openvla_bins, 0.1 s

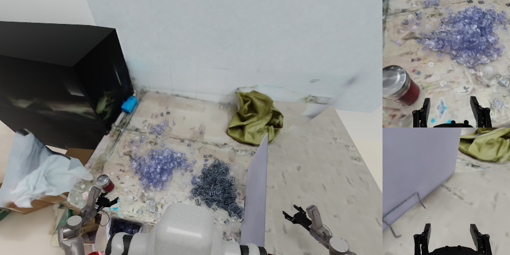R 548 458 1024, -33 -25 91, 91 -34 24, 70. L -475 409 1101, 31 -19 93, 91 33 -23, 70. Camera 1290, 1 -62 -78

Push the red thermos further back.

128 128 128 128 128 128 255 112 134 150 119 123 122 255
